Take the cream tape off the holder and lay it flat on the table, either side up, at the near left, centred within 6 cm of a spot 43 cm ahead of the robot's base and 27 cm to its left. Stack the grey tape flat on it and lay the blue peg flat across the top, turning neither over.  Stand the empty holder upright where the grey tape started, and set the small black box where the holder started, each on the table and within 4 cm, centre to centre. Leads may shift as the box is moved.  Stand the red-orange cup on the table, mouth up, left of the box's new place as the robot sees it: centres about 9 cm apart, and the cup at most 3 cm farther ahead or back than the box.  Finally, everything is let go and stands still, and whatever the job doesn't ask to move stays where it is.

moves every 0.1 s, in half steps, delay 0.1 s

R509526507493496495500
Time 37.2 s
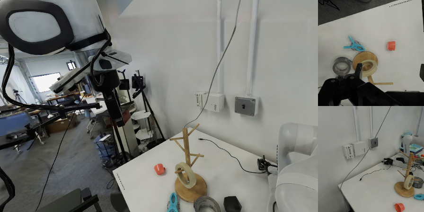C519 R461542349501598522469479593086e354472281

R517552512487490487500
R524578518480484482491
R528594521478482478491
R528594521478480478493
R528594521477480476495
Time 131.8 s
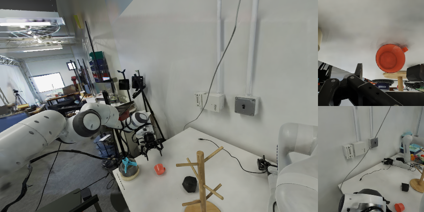C519 R471647415520563425596502527086e404552372

R515488494497496494500
R514488495497496494500
R512486495495498494500
R510484495496498496500
R510484497496498496500
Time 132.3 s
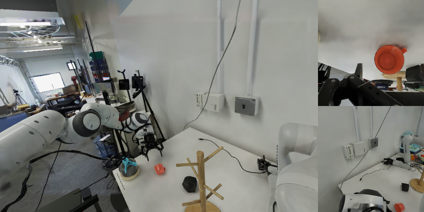C519 R471647415521563425596501528086e404552372

R510484497496498496500
R510484497496498496500
R510484497496498496500
R510484497496498496500
R508486497
R506488497
R504492500
R502496500
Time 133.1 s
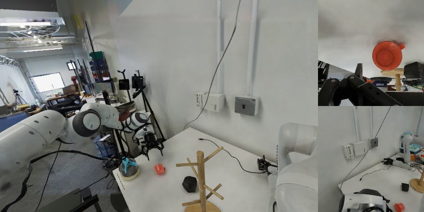C519 R473646414522561424596500529086e404552372

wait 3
R504514483500498498500
R509526471
R510534463500496500500
R508532461
R504524465
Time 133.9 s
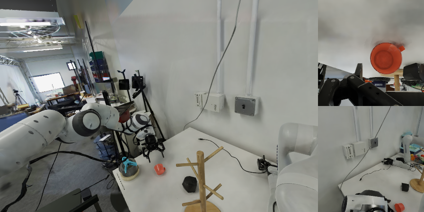C519 R475650411524560424595501530086e404551372

R501516472
R499512476
R498510480504498500500
R498512480
R498512480
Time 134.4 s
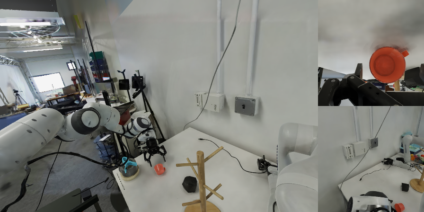C519 R476653407524560424595501531086e404549372

R498512480
R496508484
R497504488
R495502492
R496500496
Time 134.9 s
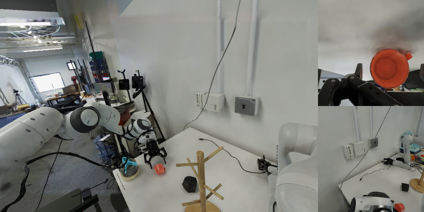C519 R476654405524560424595502532086e403548372

R496500496
R495500494
R495500494
R495502492
R497504494
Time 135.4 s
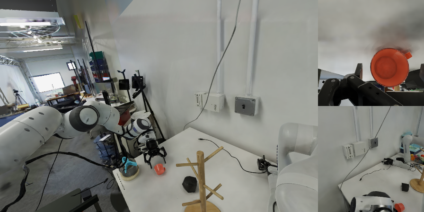C519 R476654405525561425595502532086e403546373

R497504494
R497504494
R497504494
R497504494
R497504494
R497504494
R497502494
R498500496
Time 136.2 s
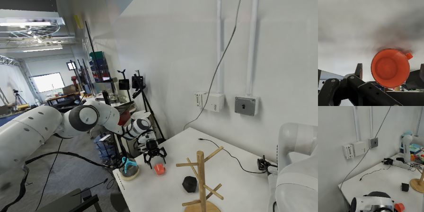C519 R476654405525561425595501532086e403546373

hold
hold
hold
hold
hold
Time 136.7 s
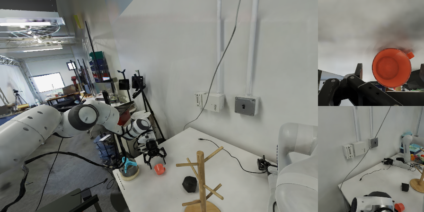C519 R476654404525561425595500531086e402545373

hold
R500502500500500498460
R500500500500500500460
R500500500500500500460
R500500500500500500460
R500500500500500500460
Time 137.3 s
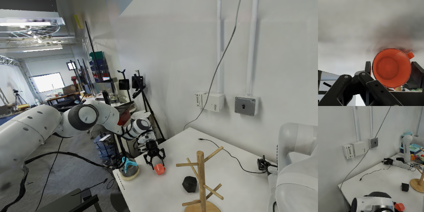C519 R476654404525561425595500531060e402545373

R500500500500500500460
R500500500500500500460
R500500500500500500460
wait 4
R500472500
R502442500502498502490
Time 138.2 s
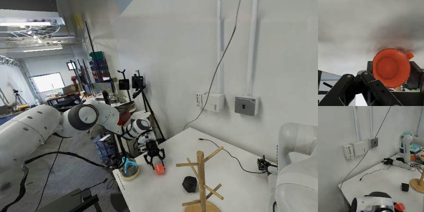C519 R476654404525561425595500531058e402542372

R510422497515490504490
R515414492525482511490
R518430482532476519490
R515448470535474524490
R514470464537472526490
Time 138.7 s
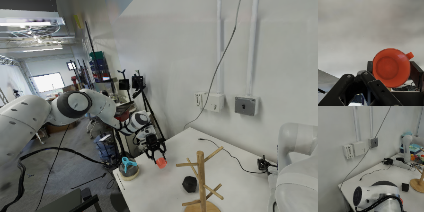C519 R481643406530572438591497541058e401526369

R514486464537470528490
R517494466537470530490
R517496472537470530490
R520494478538470532490
R522490484538470532490
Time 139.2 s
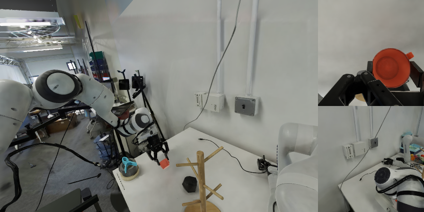C519 R485642402528587460584498554058e405509360

R523490488538470534490
R525488489536470534490
R527490491536470534490
R531490491534472535490
R533492492534472537490
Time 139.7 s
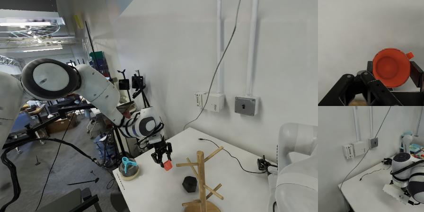C519 R489642399513598486571500570058e417501346

R535492492534472537490
R540494494532470537490
R542494498532470539490
R544496499530472541490
R547500505529472543490
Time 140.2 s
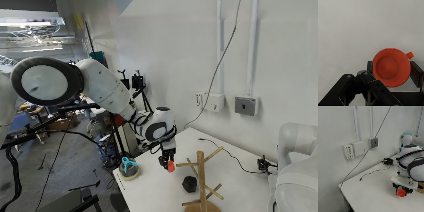C519 R493641395494600503558501581058e428501334

R551510507529472543490
R553518510529472545490
R552536513526476541490
R550548515524480536490
R546552517521486530490
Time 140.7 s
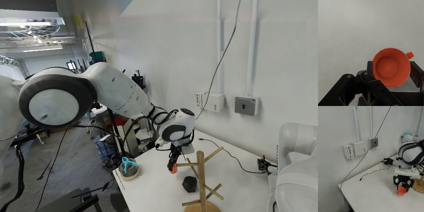C519 R497642391467594511541503591058e440510326

R538544520518490522490
R534536519514496517490
R530528517511498513490
R526522513511500509490
R525520509509500509490
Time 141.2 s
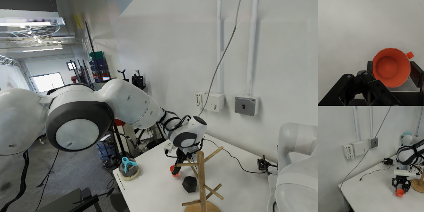C519 R499648393460590513537503593058e446521326

R523520508509500507490
R523522506509500507490
R523520506509502507490
R521516504507502507490
R521510504507502507490
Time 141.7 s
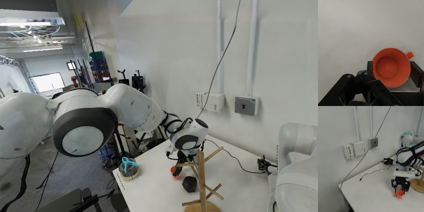C519 R500652393458590514536502593058e447524326

R521504504507502505490
R521502504507502505490
R521502504507502505490
R518502502507502505490
R518502502507502505490
R518504502507502505490
R518504502507502505490
R518504502507502505490
R518504502507502505490
R518504502507502505490
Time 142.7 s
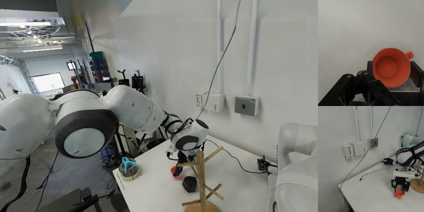C519 R500652393458590514536502593058e447526326

R520502502507502505490
R520500502506502503490
R518498502
R515498504
R511498505
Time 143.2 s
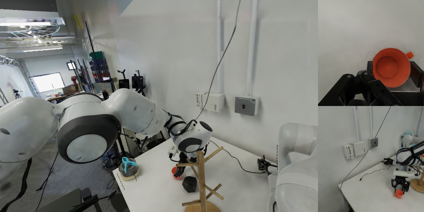C519 R501653393455588516537501593058e448528325

R509498505
R509498505
R509498505
R510500503
R510502501
R512504499
R512506499
R512506499502500498529
R512506499502500498529
R512506499500500498529
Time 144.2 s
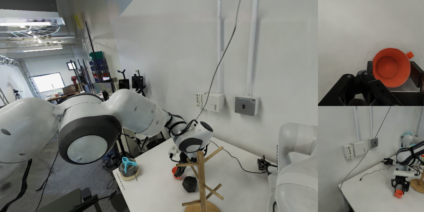C519 R501653393455588517536501593065e449529325

R512504499500500498521
R514500501500500496512
R514496501
R514494501
R514494501
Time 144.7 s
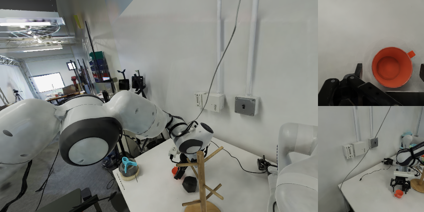C519 R501654393455588517537501593086e449530325

R512494501
R510496499
R508498499
R506500497
R504500498
